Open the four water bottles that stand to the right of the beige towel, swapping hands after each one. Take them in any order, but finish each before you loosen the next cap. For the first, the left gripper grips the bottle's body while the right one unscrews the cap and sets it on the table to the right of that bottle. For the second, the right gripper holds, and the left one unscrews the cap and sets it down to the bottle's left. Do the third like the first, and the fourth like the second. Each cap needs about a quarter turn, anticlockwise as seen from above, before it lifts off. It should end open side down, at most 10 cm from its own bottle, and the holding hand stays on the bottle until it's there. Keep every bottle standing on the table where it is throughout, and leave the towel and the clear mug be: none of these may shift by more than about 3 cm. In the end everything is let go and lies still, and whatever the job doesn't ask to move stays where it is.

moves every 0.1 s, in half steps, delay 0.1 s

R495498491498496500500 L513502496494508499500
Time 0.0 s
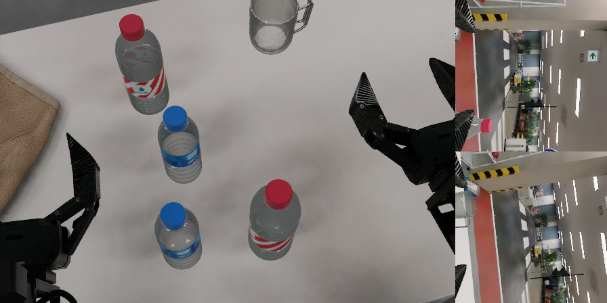C565 R551656358469504595594513530095e582649210 L443648330487489598599500513095e449651179

R490498484494494497500 L523504494490518498500
R488494474493490493500e564482492 L534502487486526500500e430482483
R487490468493488493500e584474493 L539506484482530501500e422478484
R478496460489482490500 L553504484481534503500
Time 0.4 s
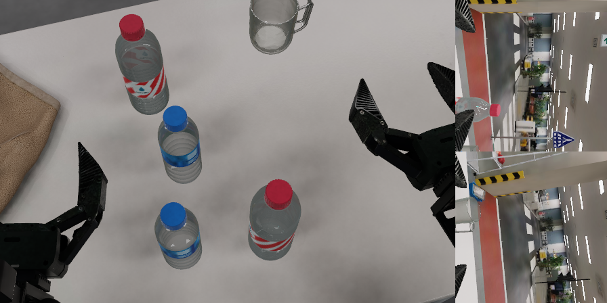C565 R549655355465508593593513534095e588647209 L449650329501498600600499499095e442649177

R474496457489482490500 L551504482481534503500
R478488458491484491500e565468496 L549502481483532505500
R479490456489484490500e569466499 L547500485483532507500
R475494452488480486500 L551500486483534507495
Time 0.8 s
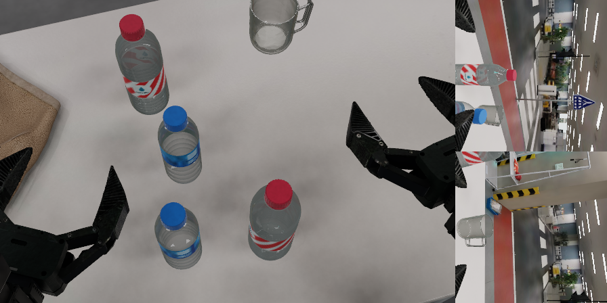C565 R544655346455518587589510544095e601642208 L460653325526513596597499474095e430645177

R477490454490482488500 L549498485485532508495
R477488454490482488500 L551500486484532510494
R477490452490482488500 L553502486484534510500
R477486454492482489495 L553500486486534512500
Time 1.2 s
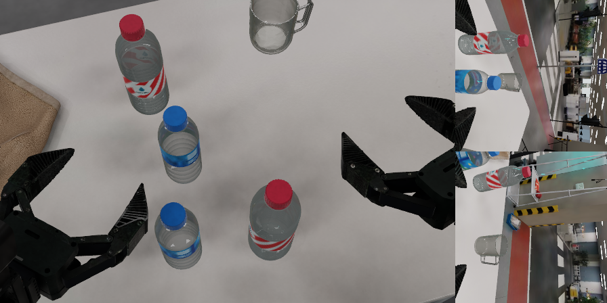C565 R539654336446530578583508555095e610636208 L471655321547528584588498452090e420642184

R475488454490482488495 L551502486486534512500
R475488454490480486487 L555502486488534512500
R477488456492480487489 L551508488488532514500
R476486458494482487483 L551512486487534516500
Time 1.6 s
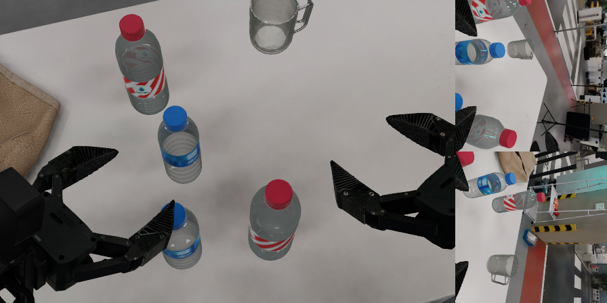C565 R534653326439541567576506565087e616633211 L483657317563540566573498432088e413639196

R474488457494484487488 L551512488489534517500
R474488459494484487484 L548512489489534517500
R476488462496484487488 L551514488489534517500
R475490468498484488489e518492551 L548514489493532519500
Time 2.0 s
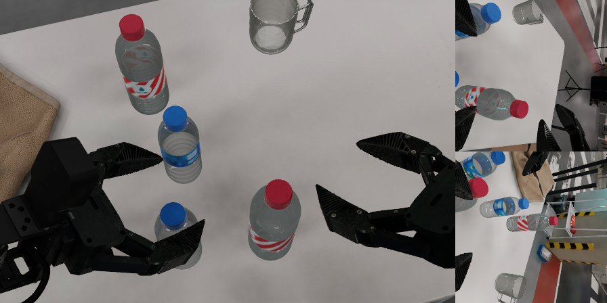C565 R528652316435551556568504574069e619631217 L493660313572553545554498416088e409635211

R476494470498486488493e516492553 L544514489493530517500
R485496481497490491500 L530508493496520512500
R484496485499492494500 L523506498498516510500
R486498488499494494500 L523508494496518510500
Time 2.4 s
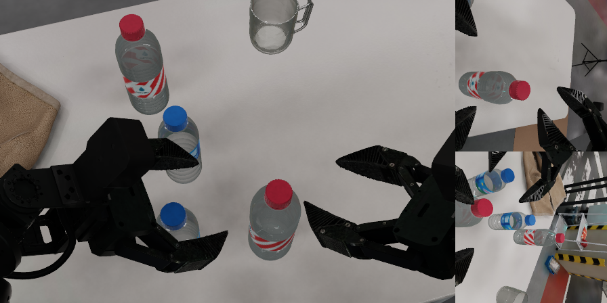C565 R525651311435557550561501579060e622630226 L501663310573562529538499407088e409630224

R484498483499494496500e511490530 L523508496496516510500
R487496490501494496500e518482527 L517506497499512508500
R495502493499496496500 L511504498499510506500
R495502493498498498500 L511504498499510506500
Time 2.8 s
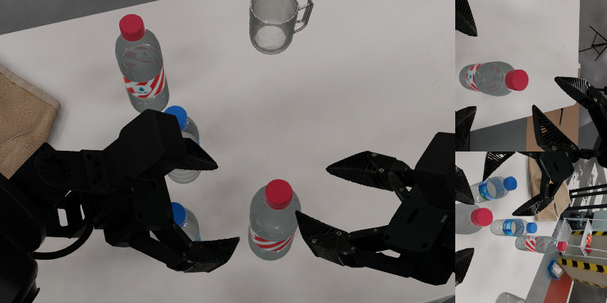C565 R522651308435560547558500581060e623629231 L505664309571567520528499404088e410628231

R493502493498496498500e513484520 L512504498499510506500
R489502490e518478525 L514504498499510506500
R495502493499496496500 L512504498499510506500
R495502493 L508502499499506504500
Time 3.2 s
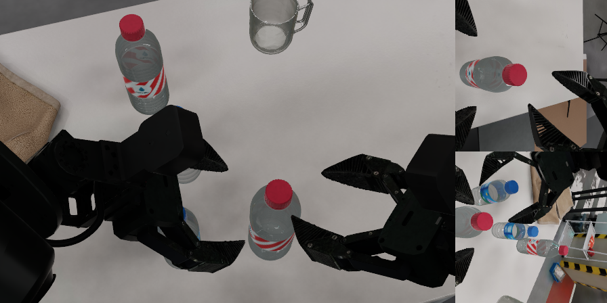C565 R521651307435562545557500582060e625627234 L507665308570570514521499402088e411626235

hold
hold
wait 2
R489504504 L514510502
R478508509 L530518503
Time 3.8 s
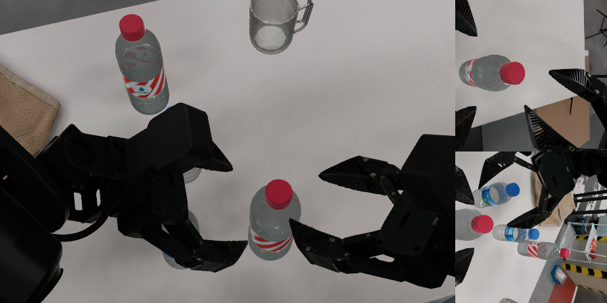C565 R520651307435562544556500583060e624627237 L508665308569571513520499402088e412625237

R474508510 L536524502
R476506508e497496530 L530524501
R480506509e502492527 L524520500
R489506504 L516512499
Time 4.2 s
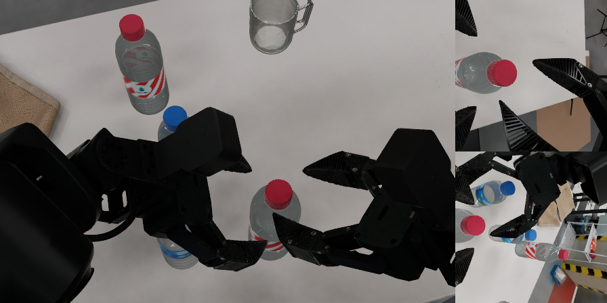C565 R516653309435562544556500583060e622628241 L514669309569571513520499402088e416627239

R491504503500500500490 L512512498
R493504505500500500490 L512512500
R491504505500500500492 L512514500
R491504505e503494509 L512512500
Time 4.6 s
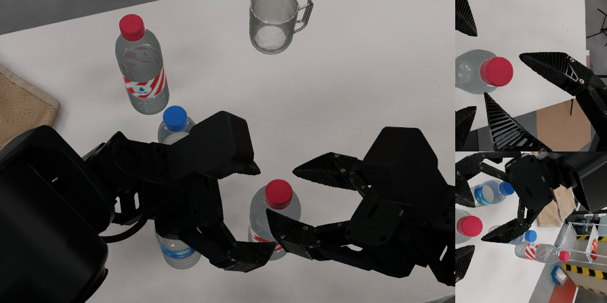C565 R514654310435563544556500583052e622628244 L516671309569571513520499402088e418628240

R493504503e505492507 L508510499
R496506501500500500495 L510510500500500498493
R495504503500500500495 L510510500500500498493
R495502503500500500469 L507508497500500500465
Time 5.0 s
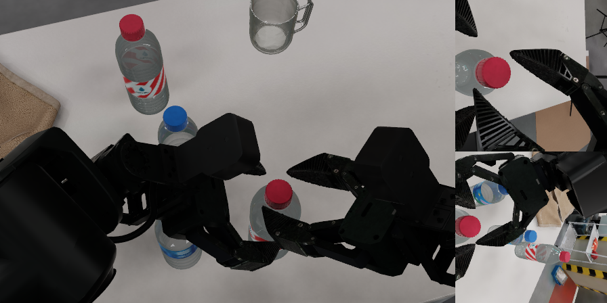C565 R513655310436563544556500583048e622627245 L518673310569571513520499402086e419629240

R497500504502500502471 L504504499500500500468
R498500502500500502479 L502502498500500500477
R500500498500500500490 L503502496498500500491
R498500498500500500490 L503502496498502500493
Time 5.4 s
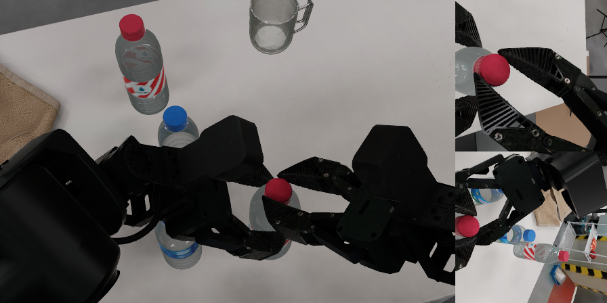C565 R513655311435562544556500583030e622627245 L518674310569571514520500402060e420630240

R498500498500500500490 L501502496498502500493
L501502496500500500493
hold
hold
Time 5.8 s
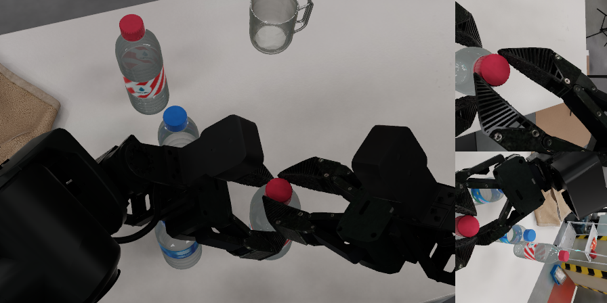C565 R513655311436562545556499583030e622627245 L518674310569571514520499402060e420630240

hold
R498500498500490500490
R498500498500480500490
R500500498500470500490
R500500498500462500490
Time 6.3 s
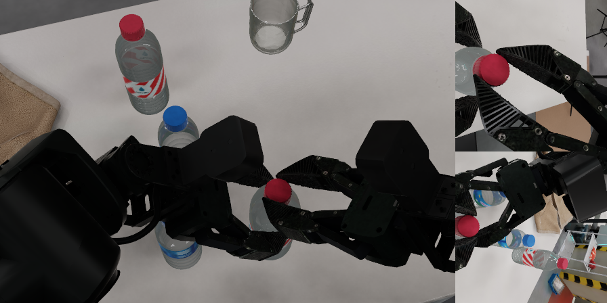C565 R513655311431562538548500588030e625623247 L518674310569571514520499402060e420630240

R500502498500460498490
R500502498500462498490
R500500498500462500490
R500500498500460500490
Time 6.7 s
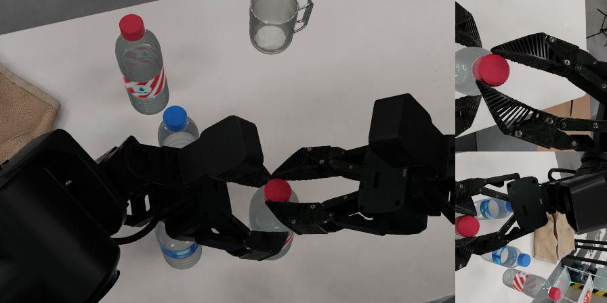C565 R512655310423562516521500598030e630612254 L518674310569571514520499402060e420630240

R500502498502460500490
R500500498502462500490
R500500498500462500490
R500500500500462500490
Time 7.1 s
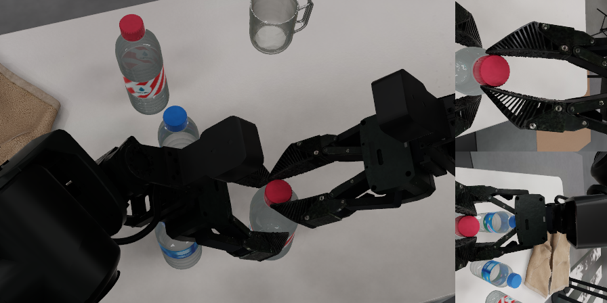C565 R513655309422562493491499600030e629610260 L518674310569571513520499402060e420630240

R498500500500462500490
R498498500500462500490
R498498502500462500490
R498498502500460500490
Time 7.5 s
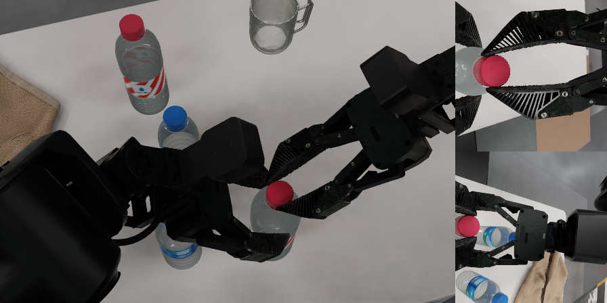C565 R513655308427562471463500593030e622613268 L519674309569571513520499402060e420630240

R496496501500460500490
R496494501500462500490
R496492501502462502490
R498492502502462502490
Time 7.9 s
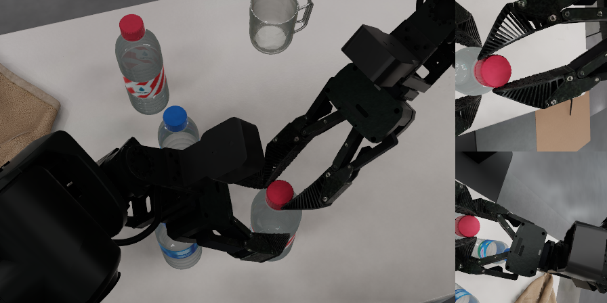C565 R513655307439562451438500578030e612617277 L519674309569571513519499402060e420630240

R498488502500462500490
R498482502500460500490
R496472501500472500490e467468543
R496466501500484500490e488458535
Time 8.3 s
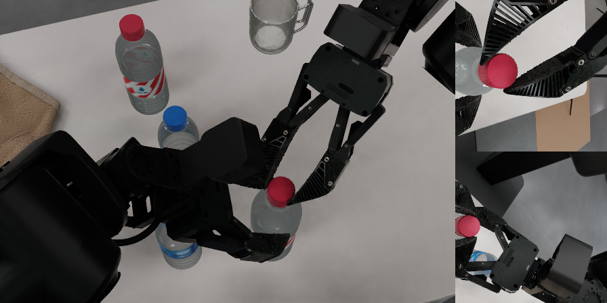C565 R513651307454561436419500558030e601618284 L519674309569571513519499402060e420630240

R503478505502492498490
R503494507
R504500503
R504500503
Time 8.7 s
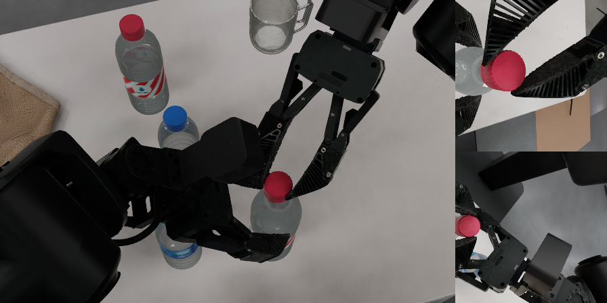C565 R513648307458562434416500554030e600613288 L519674309569571513520499402060e420630240

R503500505
R501500504
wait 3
R508500511500506500490
R517500521500512500490
R526504530500518500490
R531508533500520500490e540470492
R533516532498524500490e547468487
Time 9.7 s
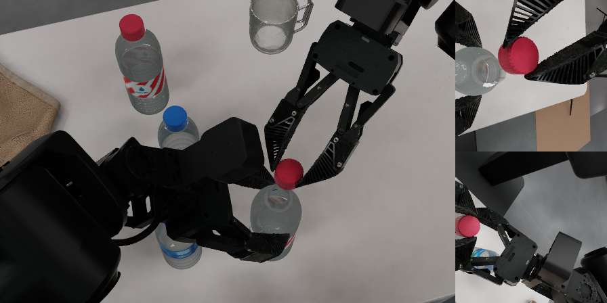C565 R516648311452562438421499561030e604612287 L519674309569571513520499402060e420630240

R540528531500526498490
R537536522500528498490
R534540515498528500490
R531544511498530500490
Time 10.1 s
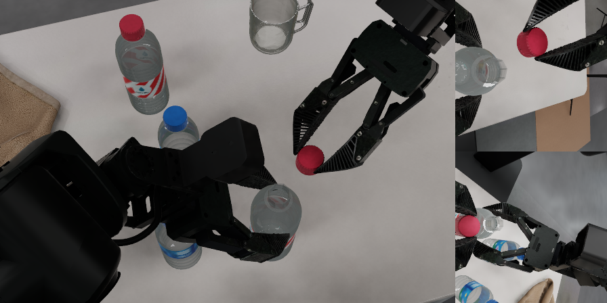C565 R523654318441562449434499575030e613607282 L519674309569571513520499402060e420630240

R527548506498530500490
R524552500498530498490
R520554499498532498490
R517556493498530500490
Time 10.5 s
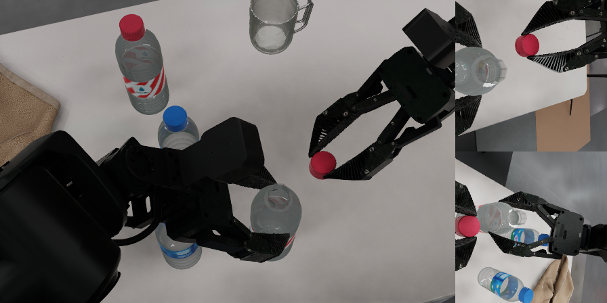C565 R528664320430562464453499588030e621606275 L519674309569571513520499402060e420630240

R516558490498530500490
R512558488498530500490
R510560485496530499490
R511562483496530497490
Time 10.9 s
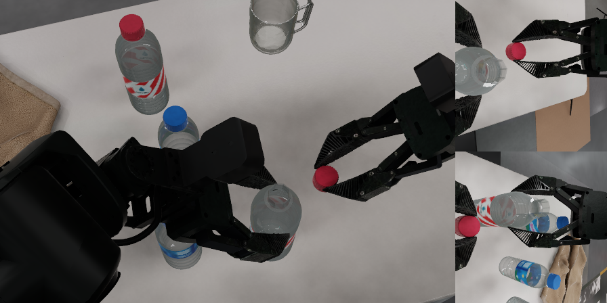C565 R530675320423562482475498597030e627604268 L519674309569571513520499402060e420630240

R509562481496530497490
R507560479496528499490
R507560479496528499490
R505558481498526500490
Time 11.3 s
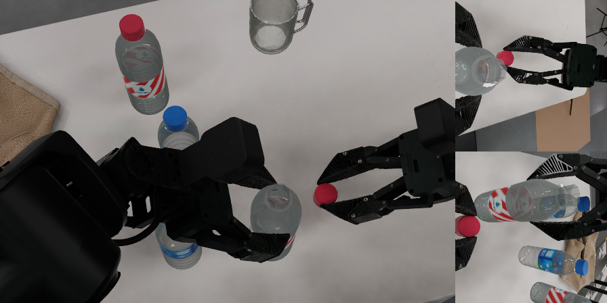C565 R531686319422562499498499600030e631603263 L519674309569571513520499402060e420630240

R503550480498522500490
R501534482496514499490
R500526486498512500490
R499526492500512502490
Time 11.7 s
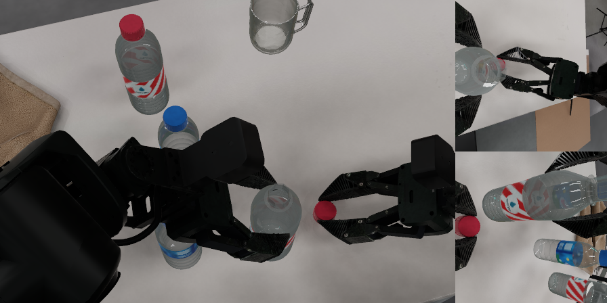C565 R532695317423562511513499599030e632604260 L519674309569571513520499402060e420630240

R498526486496510501490
R500522490496510499490
R499516494498508500490
R498516489498506502490
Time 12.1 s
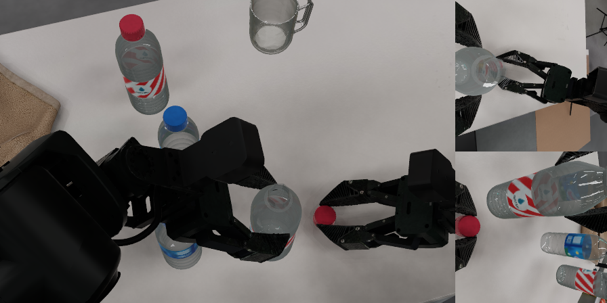C565 R533699317424562516520499598030e632605259 L519674309569571513520499402060e420630240

R497516491500506502490
R497516491500506500490
R497512493498504500521
R497508493498500500521
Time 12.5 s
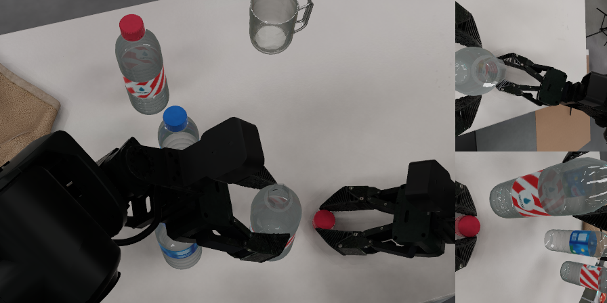C565 R533701316424562520524499597031e631606258 L519674309569571513520499402060e420630240

R497506495498500500516
R499504496500500500507
R496502497
R498502498
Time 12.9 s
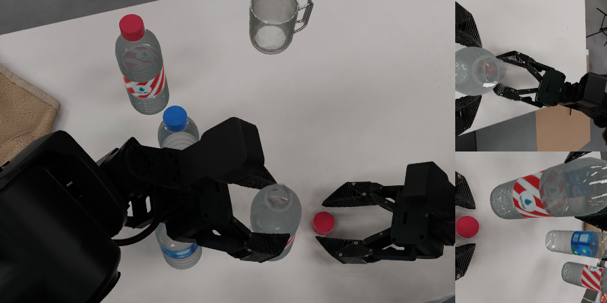C565 R532702316424562520524499597049e631607258 L519674309569571513520499402060e420630240

R498504498
hold
hold
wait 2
R499488494500504502500 L500500500500500500527
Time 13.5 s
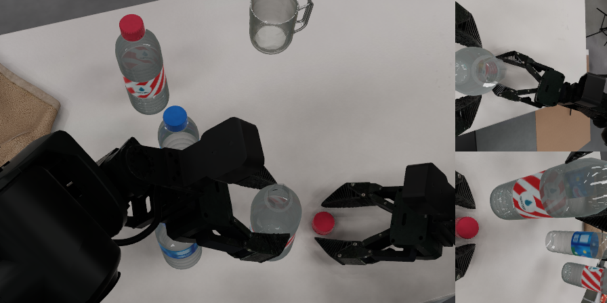C565 R532702316424562519524499597049e631607258 L519674309569571513520499402060e420630240

R498476488501508504500 L500500500500500500527
R491462468503516507500 L486490496500506498522
R485456451503522509500 L471480491500510498509
R489472456499512506500 L474482500
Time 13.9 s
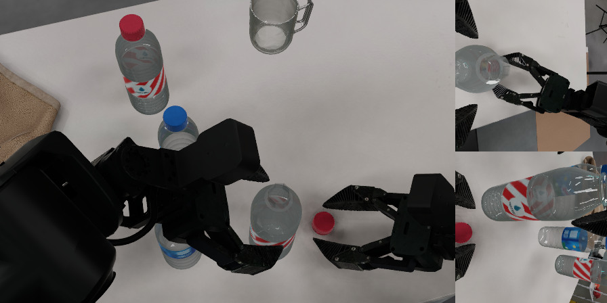C565 R531696313424559529534498594049e634603256 L517674308570571511517498401085e419629239

R490484458499512506500 L475476502502506498500
R486478461503520507500 L472472496501512496500
R477480442501520508500 L460470500503512496500
R473480443502520511500 L460470500503512496500
